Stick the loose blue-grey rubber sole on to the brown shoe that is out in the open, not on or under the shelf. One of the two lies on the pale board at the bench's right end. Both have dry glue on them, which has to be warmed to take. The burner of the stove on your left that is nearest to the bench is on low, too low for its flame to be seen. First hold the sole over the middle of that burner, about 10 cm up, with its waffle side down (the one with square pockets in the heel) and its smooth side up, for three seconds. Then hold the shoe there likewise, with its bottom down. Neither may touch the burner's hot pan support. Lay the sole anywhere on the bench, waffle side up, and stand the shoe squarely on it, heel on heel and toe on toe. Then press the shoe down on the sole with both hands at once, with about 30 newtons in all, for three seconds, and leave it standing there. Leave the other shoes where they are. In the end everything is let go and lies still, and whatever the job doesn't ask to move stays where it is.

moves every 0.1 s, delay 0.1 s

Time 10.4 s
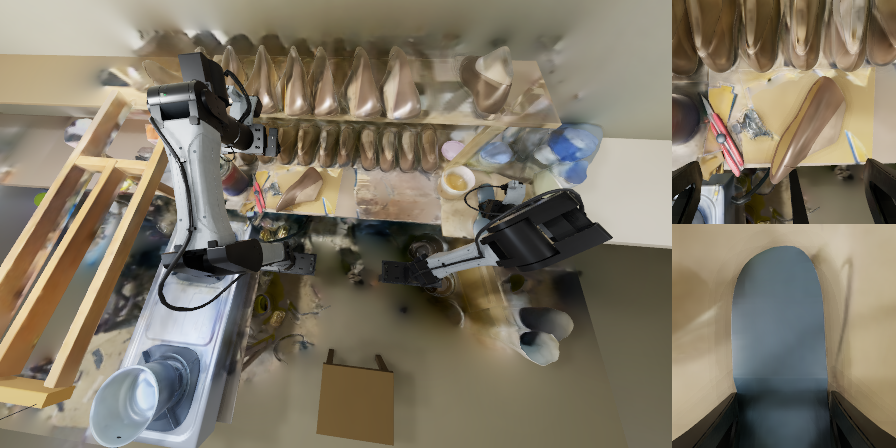C572 R638672320509581558599501484053 L442607340505589544600499490098

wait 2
R503486497 L500500500500500500490
R504472493 L500500500500500500490
R508458492503498498500 L506503499501504499494
R515445494507497493500 L511506498501507498500
R521435498510497489500 L515506498502509497500
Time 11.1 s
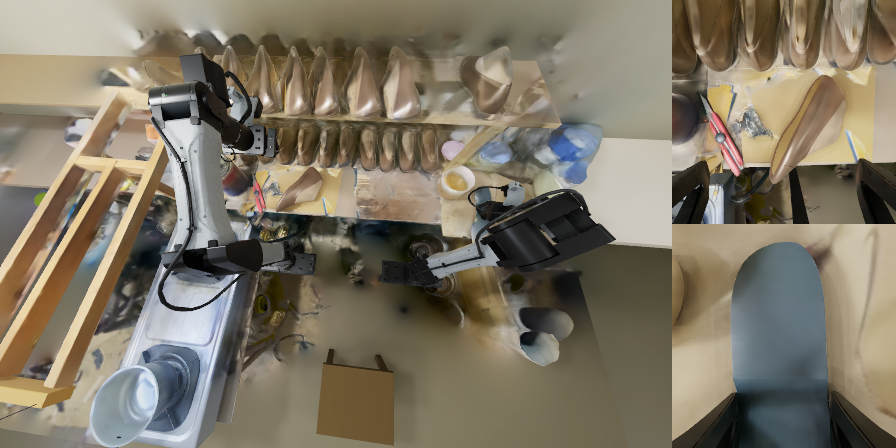C572 R634670316498585553598512484053 L442610340506590543599499489088

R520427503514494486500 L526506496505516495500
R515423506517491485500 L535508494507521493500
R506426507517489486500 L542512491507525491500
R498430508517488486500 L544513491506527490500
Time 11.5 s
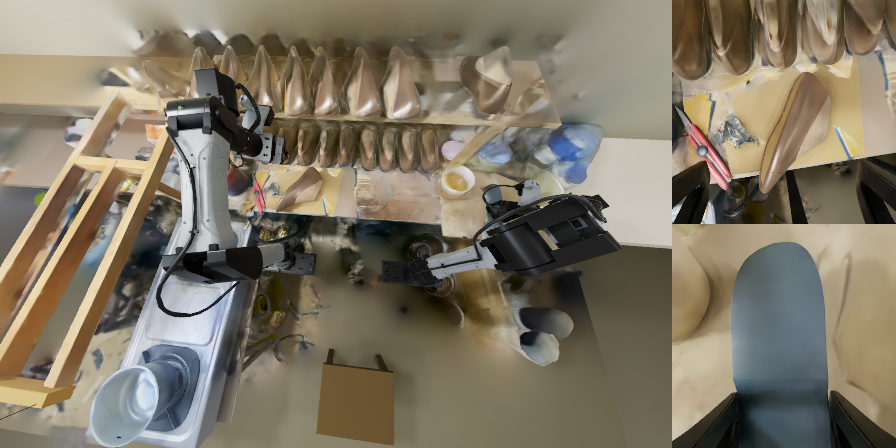C572 R635659314496581558599512489053 L450615339518588544596494473088

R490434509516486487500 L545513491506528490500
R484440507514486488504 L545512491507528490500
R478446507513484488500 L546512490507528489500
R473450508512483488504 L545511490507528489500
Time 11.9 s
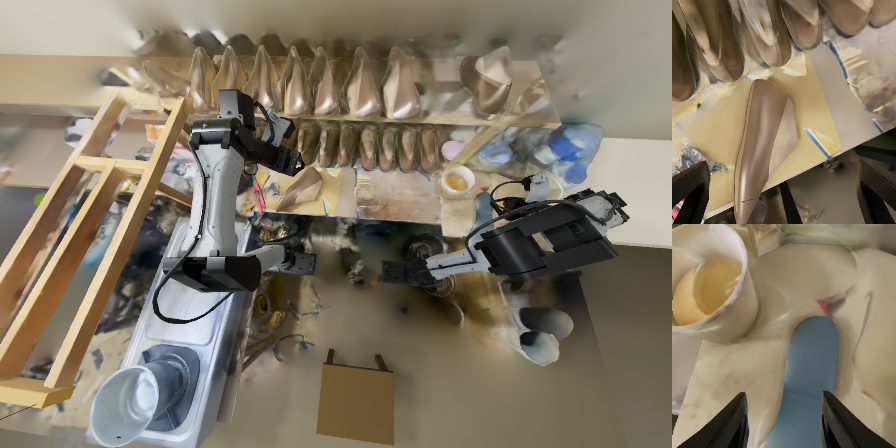C572 R628649314488577563599514503042 L463622338537584540585487448088

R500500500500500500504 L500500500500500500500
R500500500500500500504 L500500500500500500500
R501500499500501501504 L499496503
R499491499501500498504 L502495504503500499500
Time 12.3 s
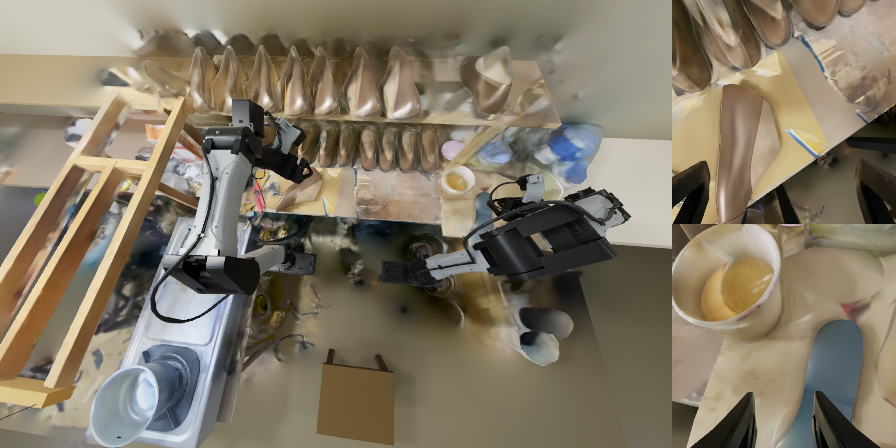C572 R625650314482577562598518506033 L466625336541583537580486442088

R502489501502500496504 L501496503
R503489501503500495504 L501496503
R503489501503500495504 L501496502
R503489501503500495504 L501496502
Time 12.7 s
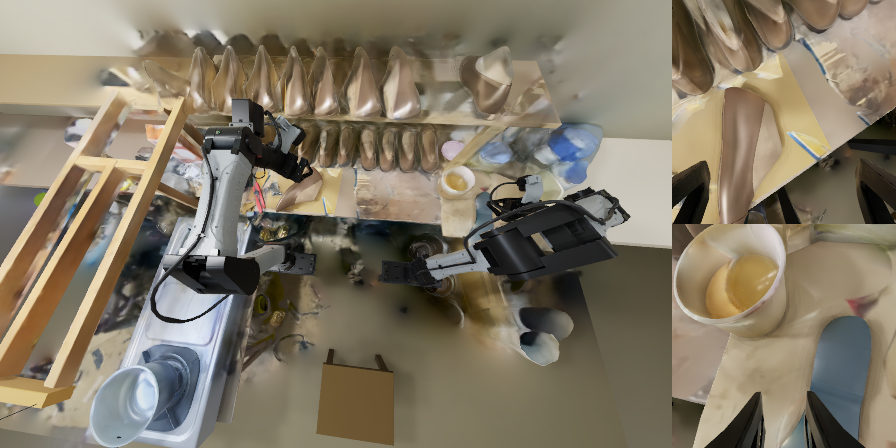C572 R624650314482577562598519506024 L466624337541583537580486442088

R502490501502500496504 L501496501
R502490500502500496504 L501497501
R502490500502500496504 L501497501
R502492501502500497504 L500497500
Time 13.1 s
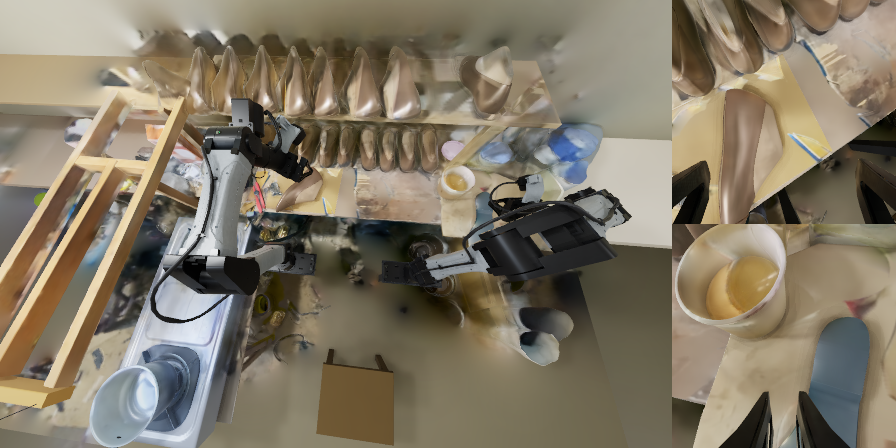C572 R624648314483576562598516507015 L466624337541583538581486442088

R501496501501500498504 L500497500
R501499501501500499504 L501497500
R501499501501500500504 L501497500
R500499501501500500504 L501497500
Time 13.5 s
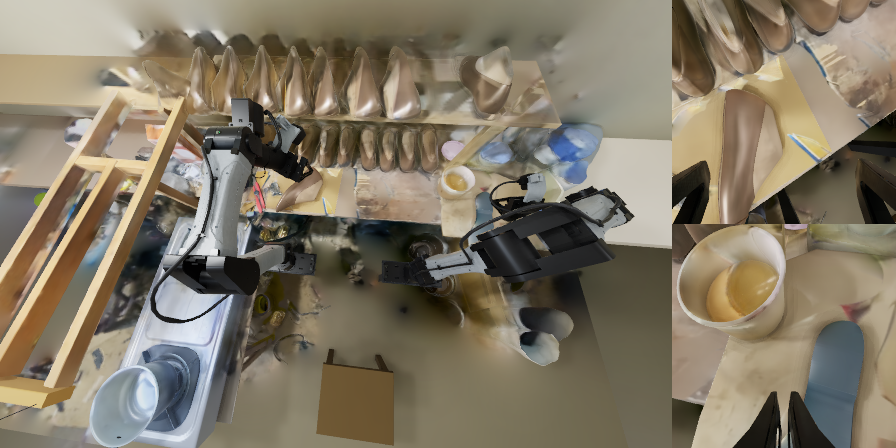C572 R625647314484576563599515507006 L466624337541583538581486442088

R500499501501500500504 L500498500
R500499501500500500504 L500498500
R500499501500500500504 L500498500
R500500500500500500504 L500498500
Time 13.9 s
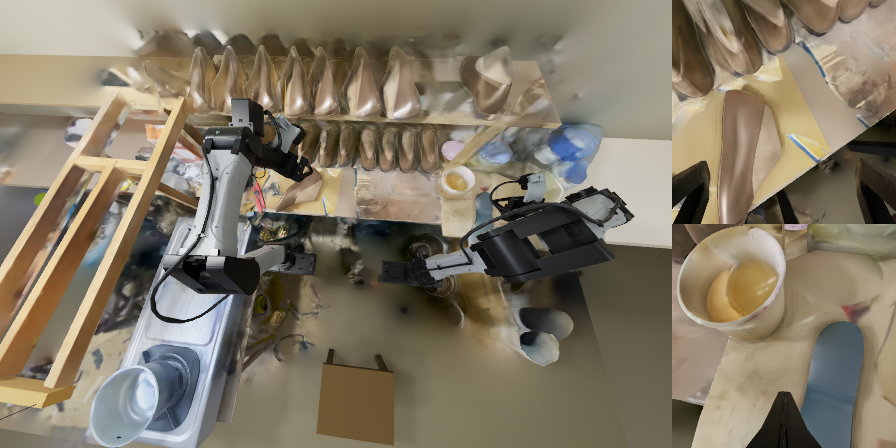C572 R625647314484576563599515507000 L466624337542583538580486442088

L500498500
L500498500
L500498500
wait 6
R506503502499504498540
R513507504497508496540
R515513504494513497540
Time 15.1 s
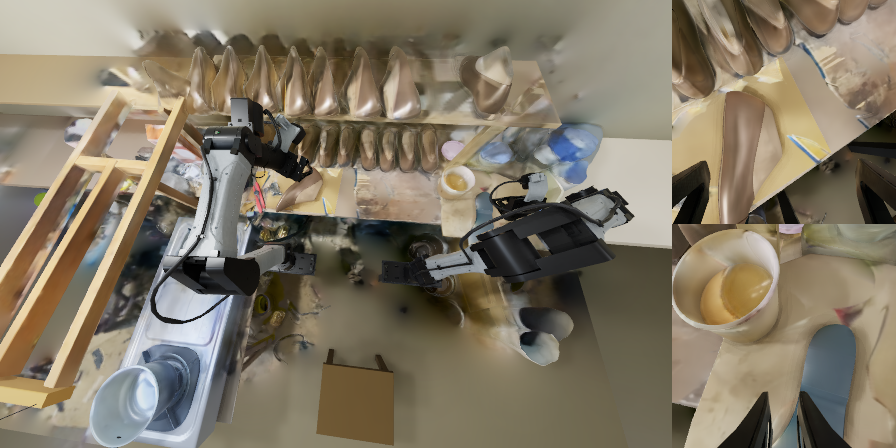C572 R628646315490575565600509505039 L466623337542582538580486442088

R512519502491515499540
R509521500490515500538
R505518497491512502518
R504516497492511502505
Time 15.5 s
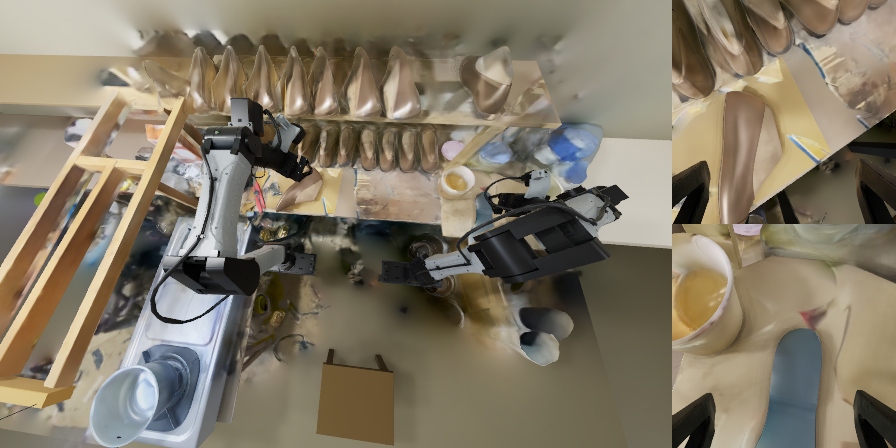C572 R633650317501578562600504493087 L466623337542582538580486442088

R504515499493511500500
R503515500493510500500
R501514500493510500500
R503514499493509500500
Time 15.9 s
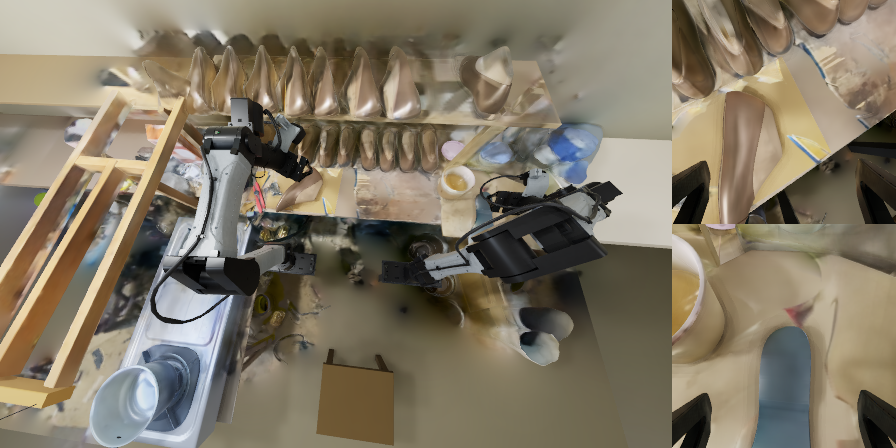C572 R635652319508580559599501485088 L466623337542582538580486442088

R503514499493509500500
R502513498494508500500
R500512497495507501500
R498511496495505501500
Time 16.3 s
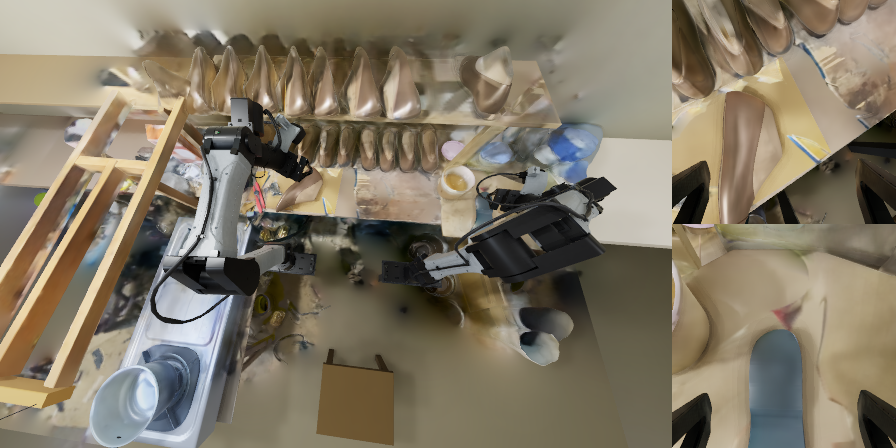C572 R636653320513581557598499480088 L466623337542582538580486442088

R498509496496504501500
R498507496496503501500
R498507497497502501500
R498506497497501501500
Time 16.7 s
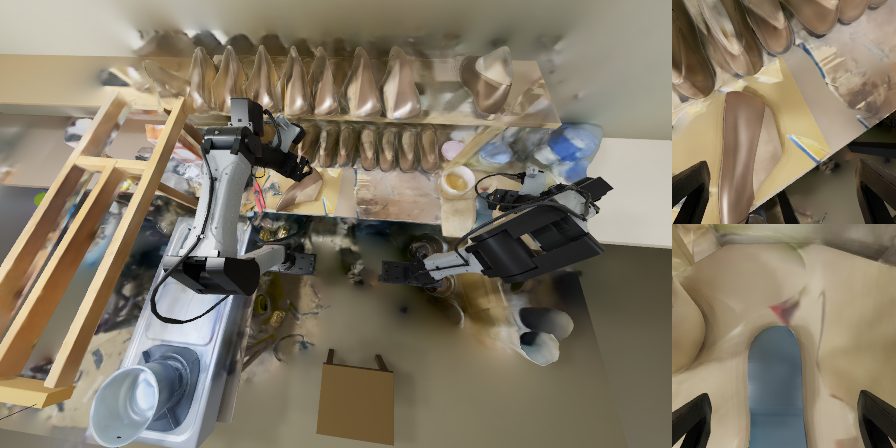C572 R636654319514582555597498477088 L466623337542582538580486442088

R498504498
R499503499
R499502499
hold
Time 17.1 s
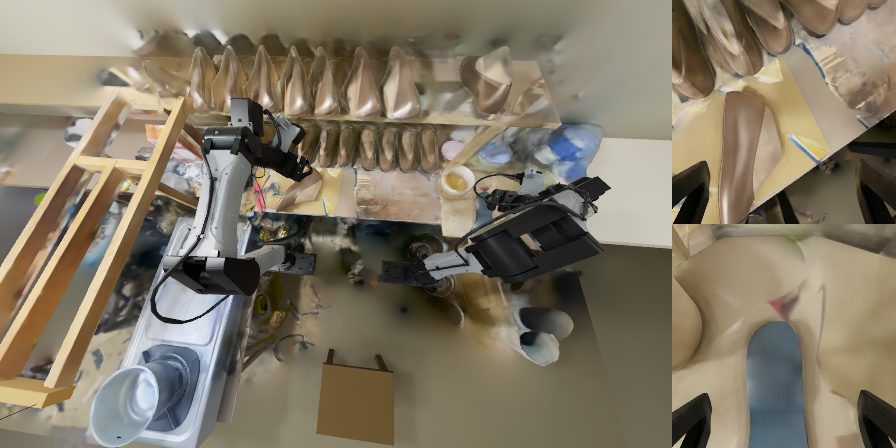C572 R636655319514583553597498477088 L466623337542582538580486442088

hold
R499512503
R500522506
R500522506
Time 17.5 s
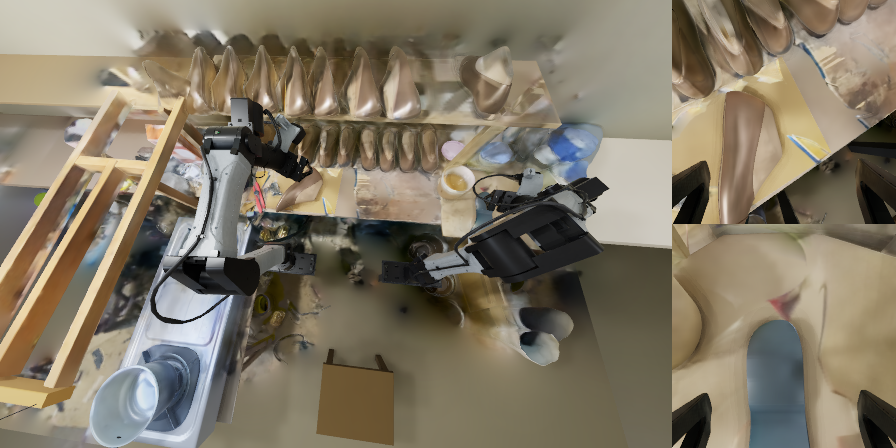C572 R636657319515583554597497477088 L466623337542582538580486442088

R499524505
R500525505
R500526505
R500525504499501503500
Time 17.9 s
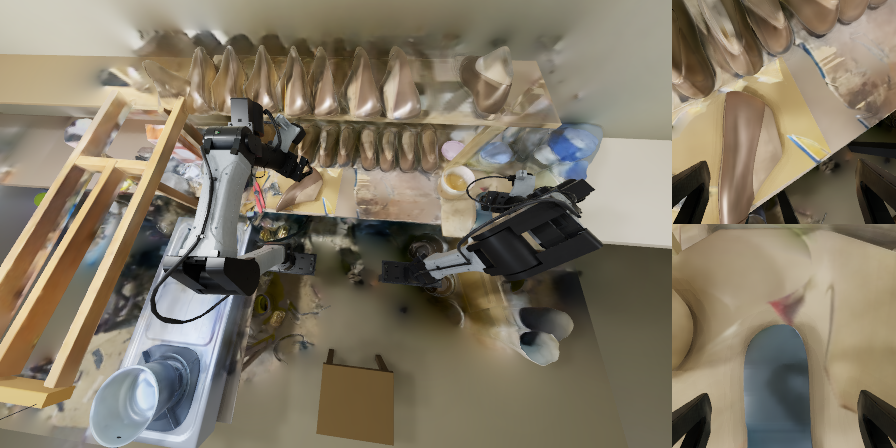C572 R636662321515583554597497478088 L466623337542582538580486442088

R500521503
R500519503
R500518503
R500518503
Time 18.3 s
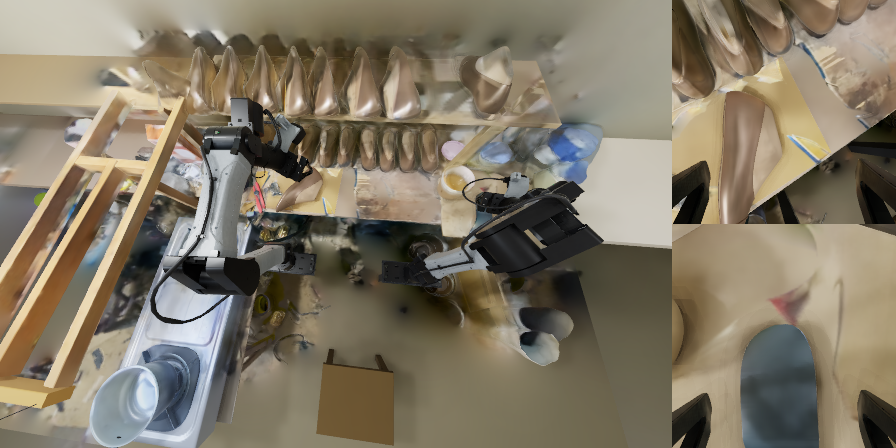C572 R636665322515583554597497477088 L466623337542582538580486442088

R500518502
R500516502
R500513501
R500511501
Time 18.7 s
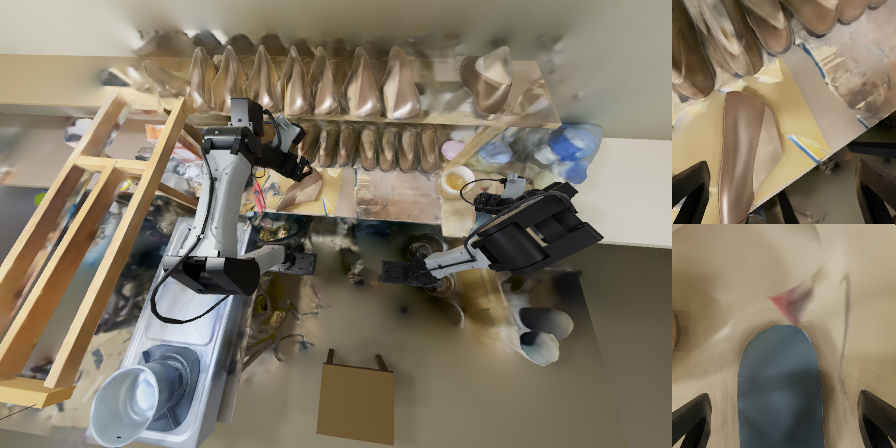C572 R636668323515583554597498477088 L466623337542582538580486442088

R501510501
R501510501
R500508500
R501503500
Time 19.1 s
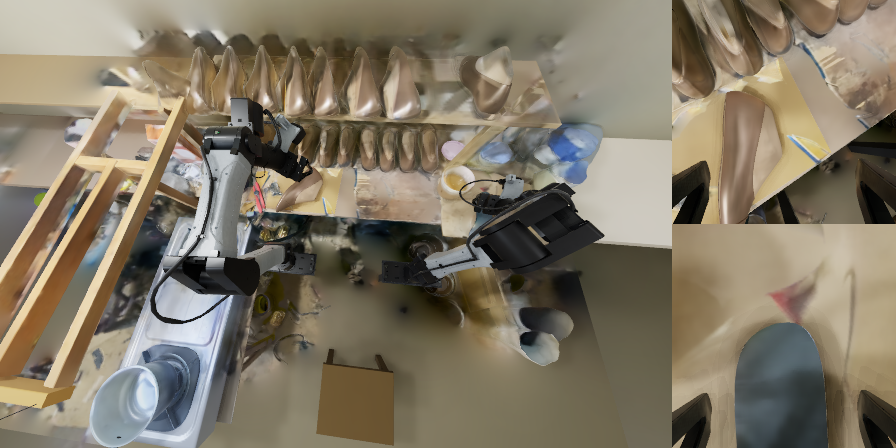C572 R636670323514583553597499477088 L466623337542582538580486442088

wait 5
R500502500500500501500
R500505500499501502500
R500507501499501503500
R500505501
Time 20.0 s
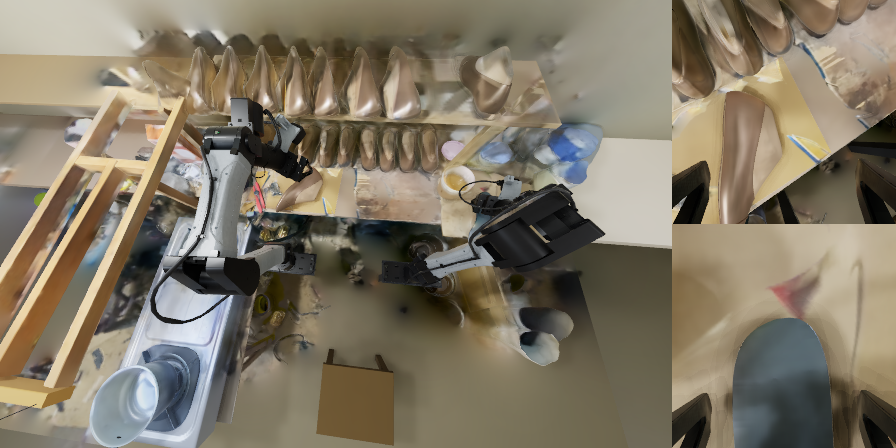C572 R635672322512584553597500476088 L466623337542582538580486442088

R501502501
R501502501
R501502501
R501502501
R501502501
R500502501
R500502500
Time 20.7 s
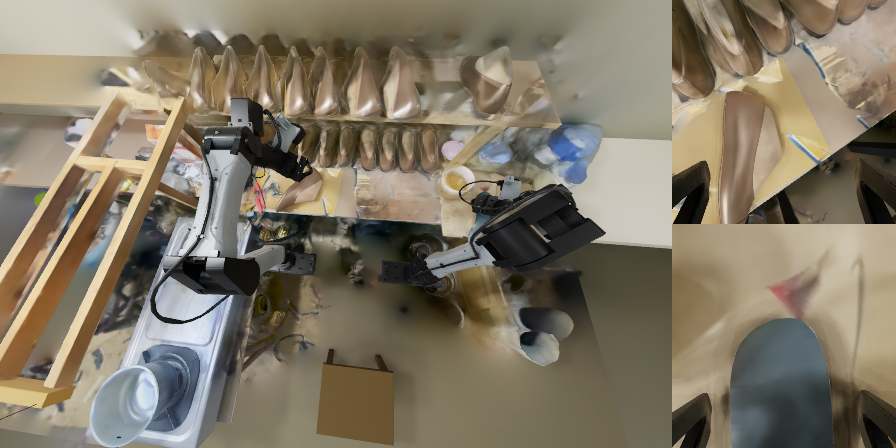C572 R636672323512584553597501476088 L466623337542582538580486442088

R500502500
R500502500
R499502500
R498502499
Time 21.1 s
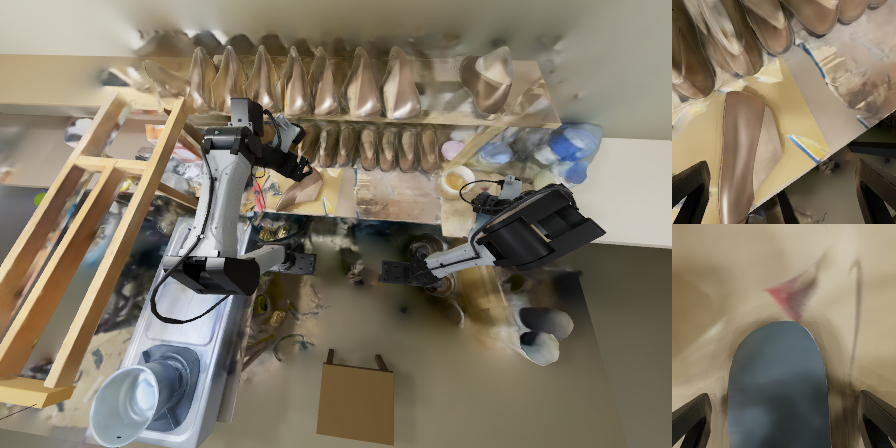C572 R636672323512584553597501476088 L466623337542582538580486442088

R498502499
R498502499
R499504499500500501494
R499507499500500501494
R498507499500500501488
R497507498499500502488
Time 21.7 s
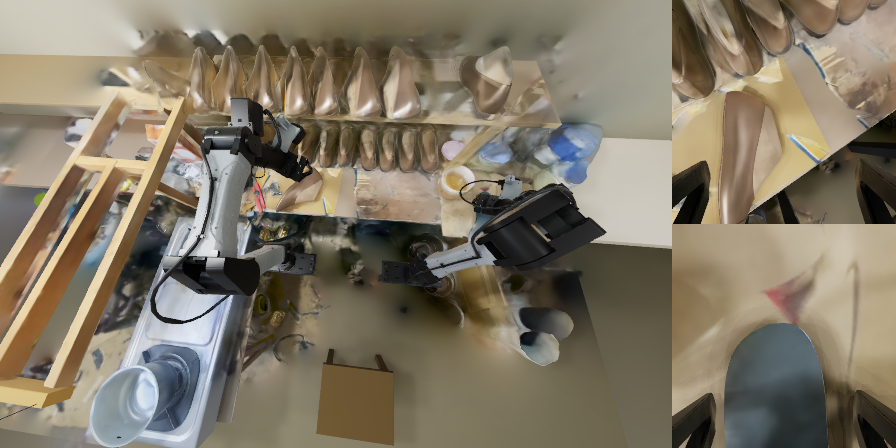C572 R637672323513584553597500476078 L466623337542582538580486442088

R495507498499500502488
R495506497499500502488
R494506497499500503488
R494506497499500503488
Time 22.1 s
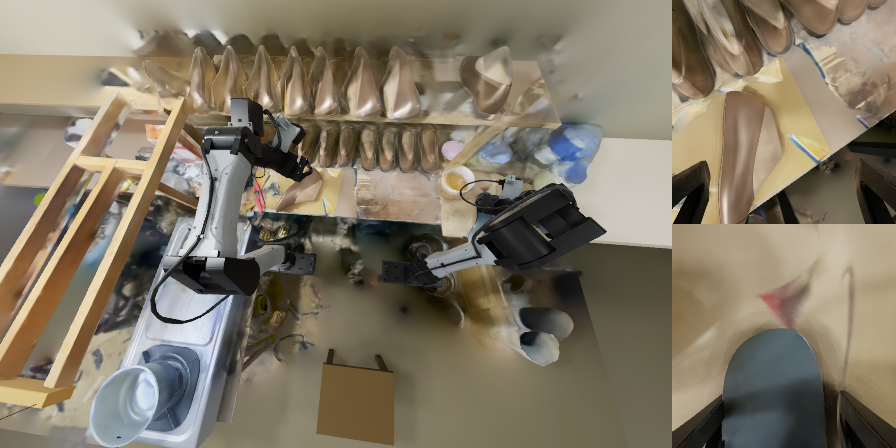C572 R637672324514583554597500475059 L466623337542582538580486442088

R495506497499500502488
R495505497499499502488
R495505497499499502488
R495505497499500502494
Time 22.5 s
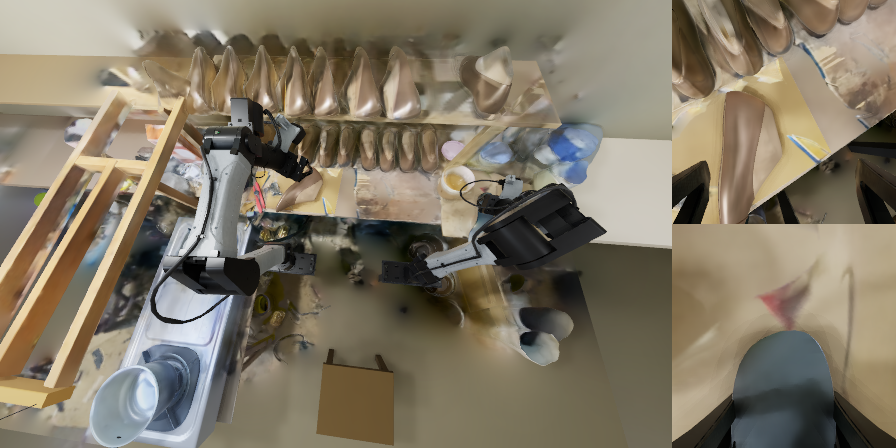C572 R637672324514583554597500475052 L466623337542582538580486442088

R495505497499499502494
R495505497499499502494
R495505497499500502504
R495505497
R495505497
R495505497
R497492494499499502490
R498478490
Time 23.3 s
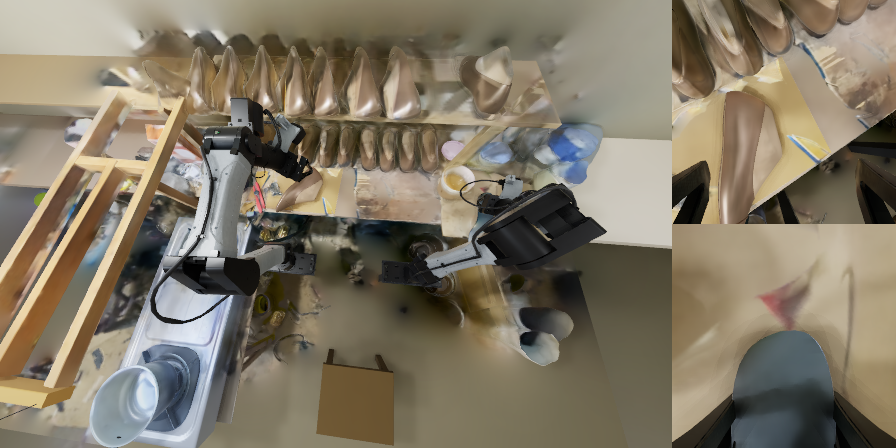C572 R637672324513584553597500475052 L466623337542582538580486442088

R495470480498496501490 L504503500500502501500
R495463474499493497490 L507505499500504501500
R500459475500492492490 L508507499500504501500
R498461478501488488490 L512510499500506501500
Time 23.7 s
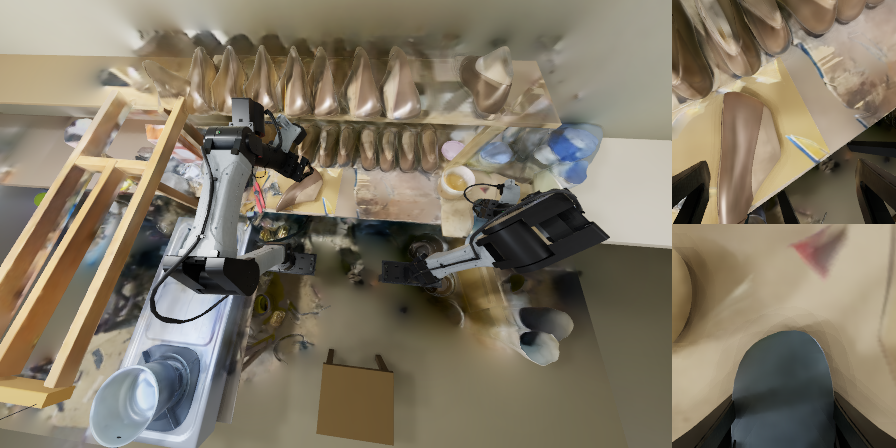C572 R628671314498589546597514478052 L467623337542582538579486441088

R494464481503484485490 L515515499500508501500
R491467482503482485490 L516519497499509502500
R483472484503480487490 L516523495497509502500
R477476487503478488490 L517523495497509502500
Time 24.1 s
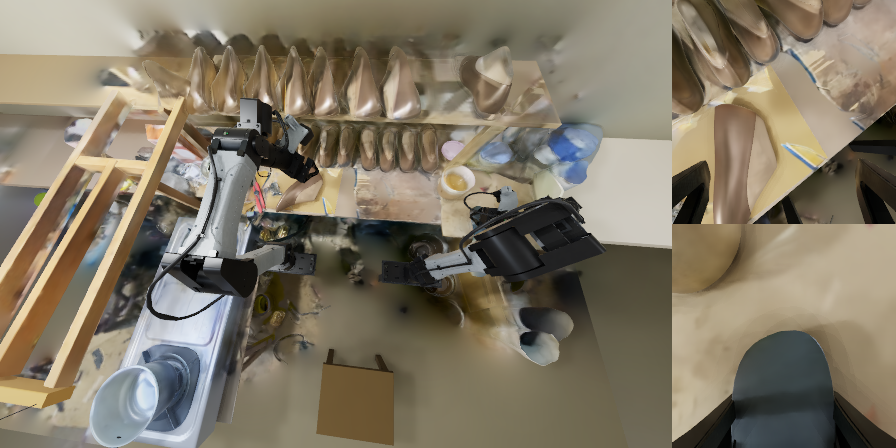C572 R621667306492590542599513492052 L472624337545581537574488434088

R481476491504480488490 L514523496497508502500
R479477495505480488490 L514524496497508503500
R476478499505479488490 L515526496496509503500
R478480500506481489490 L513525496496508503500
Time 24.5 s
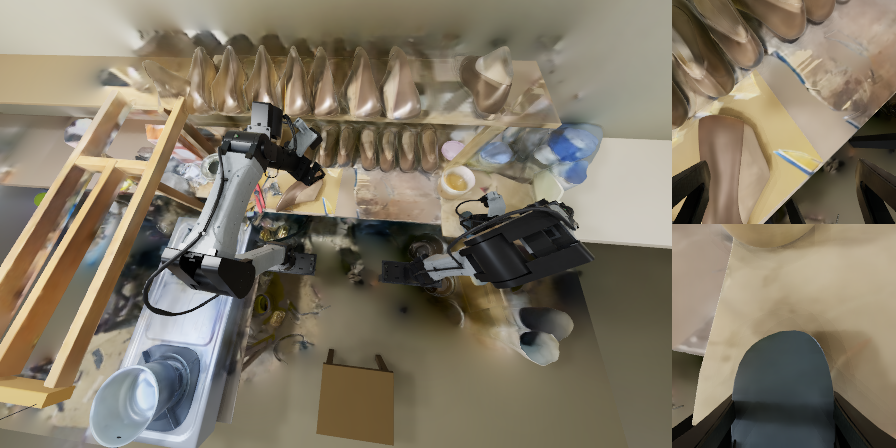C572 R610666301483591539598514510052 L477627337548581534568490428088

R476481505506480490490 L512526497496507503500
R472482507506479491490 L513525497497508503500
R475483508507481491490 L511525496496507503500
R475484510508481491490 L511525496496507503500
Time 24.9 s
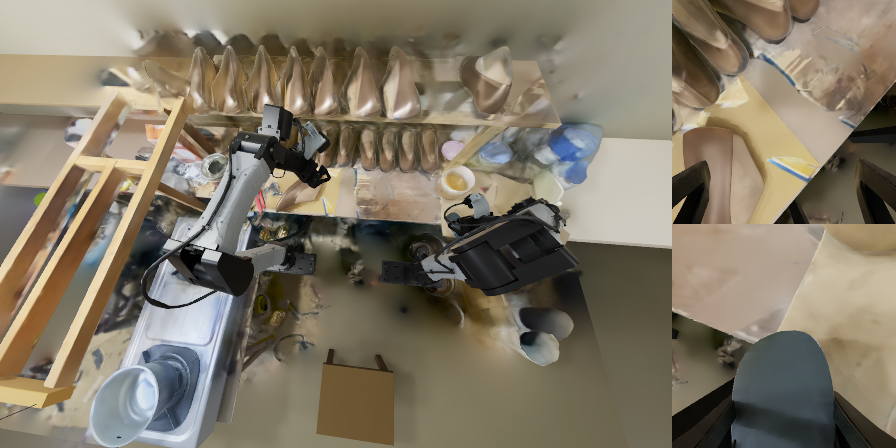C572 R598665301475591534594515529052 L482630336550581530563490423088

R472484513508480492490 L512525496497507503500
R473485513508482493490 L511524496497507503500
R473485515509483493490 L510525495496507504500
R470486516509482494490 L510525496496507504500
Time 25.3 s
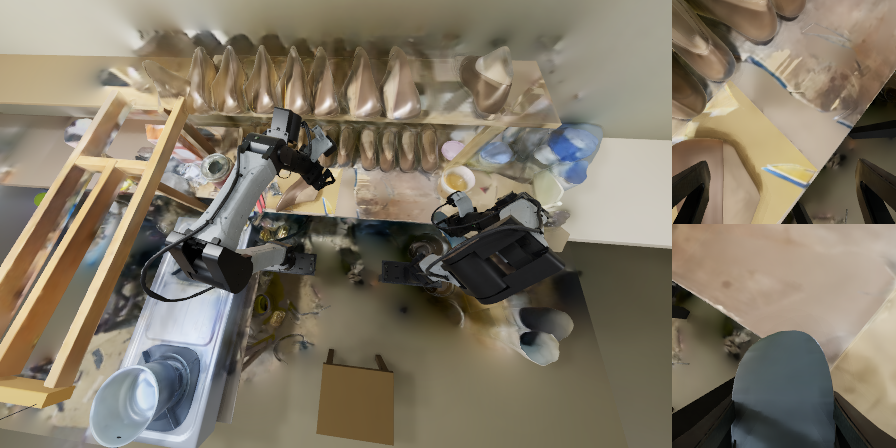C572 R587665303469590529587515547052 L485632336551582528558491419088

R473486516509484495490 L509524496496506503500
R472486518510484496490 L509524495497506503500
R469487519510483497490 L510524495497507503500
R472487519510485498490 L509523495496506504500
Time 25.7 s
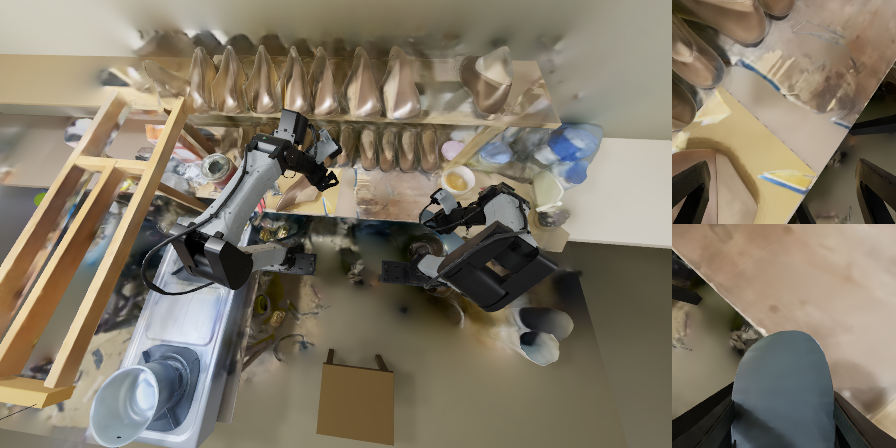C572 R577665305463590524577515562052 L488634336552582525554492416088

R472487521511485498490 L509524495496506504500
R469488523511485499490 L510524495497507503500
R473488522511487499490 L508522495497506503500
R471489523511487500490 L508524494496506503500
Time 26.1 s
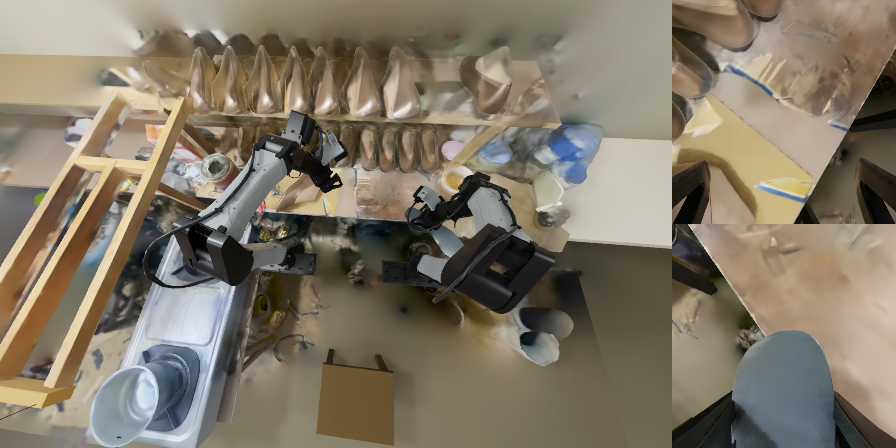C572 R564665309457589517562515577052 L492637336552582522549492413088

R468490524511485501490 L509524494497506503500
R472490522510487501490 L508523494497506503500
R471489524510486502490 L508523494496506504500
R468488528511484502490 L509524494497506504500
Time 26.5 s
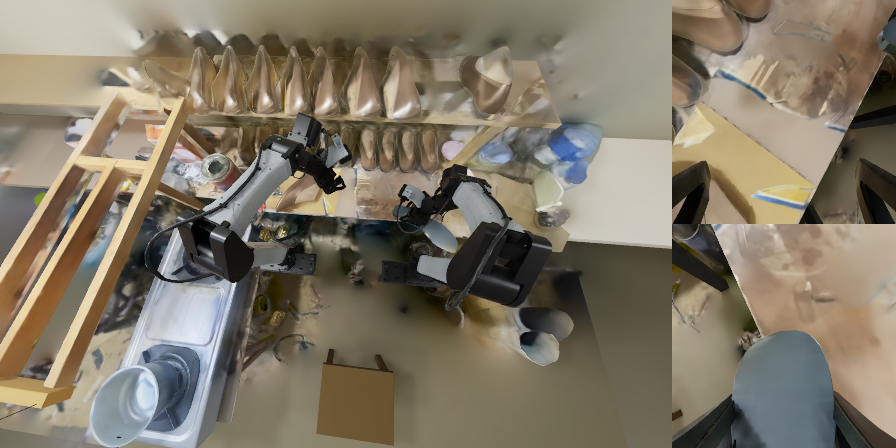C572 R554667312454588510548515587052 L495639335553583519544493411088

R473486528511487502490 L507522495497506503500
R472483533514486503490 L507522495497506503500
R468482538515484504490 L507523495497506503500
R472481535514486504490 L507522494497505503500
